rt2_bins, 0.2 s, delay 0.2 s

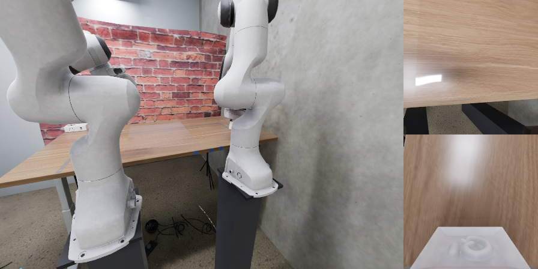R 373 -470 93, 0 2 -100, 99 11 1, 51. L 359 191 279, 1 -36 -93, 0 -93 36, 78. Camera -458 138 382, 86 -38 -34, -40 -92 0

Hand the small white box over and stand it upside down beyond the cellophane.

0 135 147 138 149 130 127 105 139 110 119 100 128 129 0
